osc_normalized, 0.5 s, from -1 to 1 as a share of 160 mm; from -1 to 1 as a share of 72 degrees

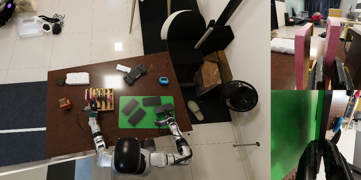R 310 -244 52, 82 20 -53, 51 13 85, 8. L 389 298 114, 99 7 12, 7 -100 1, 10. Camera 73 -29 1151, 35 1 -94, 0 -100 -1

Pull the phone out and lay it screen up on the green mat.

[-0.022, 0.001, -0.008, -0.003, 0.003, -0.005, 0.27, -0.002, 0.005, -0.064, 0.002, 0.002, 0.001, 0.41]
